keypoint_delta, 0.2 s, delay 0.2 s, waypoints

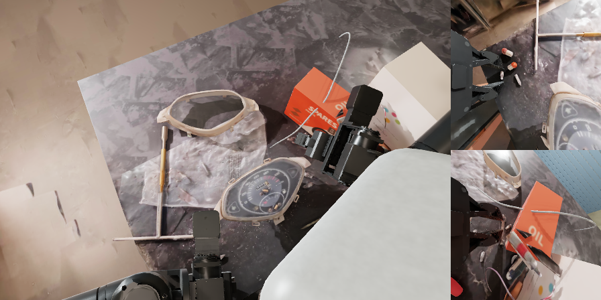R 201 735 269, -6 89 45, 93 21 -29, 26. L -28 757 -52, 0 100 0, 100 0 5, 37. Camera 772, 0 95 32, 100 0 0

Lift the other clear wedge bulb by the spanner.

R496508504509498508516498501 L499500500507499500498501501
